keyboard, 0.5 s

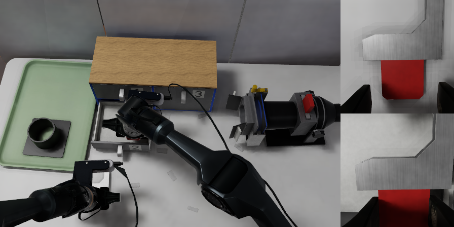R -103 891 385, -11 97 21, 99 12 -5, 40. L -205 918 203, 0 98 21, 100 -1 4, 55. Camera 956, 0 90 45, 100 0 0

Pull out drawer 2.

R> f13 l1 x40
